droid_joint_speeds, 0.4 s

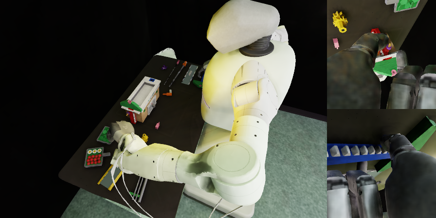R joints -53 -51 110 100 -118 -11 22, 210 -400 10, 13 49 -86, -97 24 -1, 35, tips -33 -74 201, -30 -115 200, -15 -76 100, 4 -80 92, 22 -87 79. L joints 145 -81 -72 94 -123 -33 22, 462 366 210, 46 -16 -87, 65 -60 46, 24, tips -33 88 194, -31 118 193, -12 79 98, 5 80 91, 24 86 80. Camera 148 690 863, 22 -61 -76, -94 -34 0

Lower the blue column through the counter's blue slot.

[-0.01, -0.01, 0.00, 0.04, 0.00, 0.01, -0.03, 0.89, 0.009, -0.021, -0.009, 0.006, 0.017, -0.006, 0.000, 0.000, 0.000, 0.000, 0.000, 0.000, 0.000, 0.000, 0.000, 0.00, 0.00, 0.00, 0.00, 0.00, 0.00, 0.00, 0.73, 0.000, 0.000, 0.000, 0.000, 0.000, 0.000, 0.000, 0.000, 0.000, 0.000, 0.000, 0.000, 0.000, 0.000, 0.000]
